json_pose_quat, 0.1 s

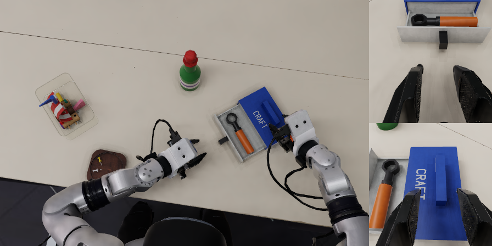R 356 -189 71, 65 50 -57, 61 -79 1, 38. L 269 -5 45, 56 -68 -48, -78 -63 -3, 32. Camera 88 7 970, 25 3 -97, 14 -99 0
{"right": {"position": [0.356, -0.189, 0.071], "rotation": [0.146, -0.839, -0.287, -0.439], "gripper": 0.038}, "left": {"position": [0.269, -0.005, 0.045], "rotation": [0.210, 0.773, -0.378, 0.463], "gripper": 0.032}}

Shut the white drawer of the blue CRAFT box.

{"left": {"position": [0.274, -0.019, 0.046], "rotation": [0.222, 0.766, -0.389, 0.462], "gripper": 0.033}}
